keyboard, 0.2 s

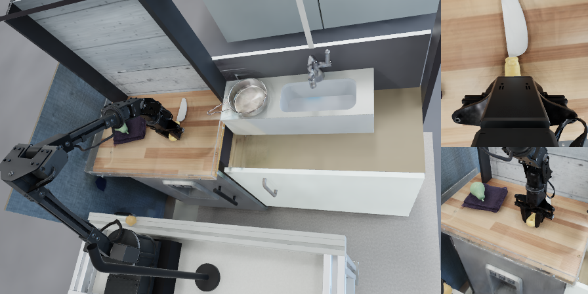R -423 685 382, 0 100 1, 96 0 -27, 26. Camera 700, -36 85 40, 92 39 0

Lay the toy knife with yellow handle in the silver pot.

> r16 s2 x26
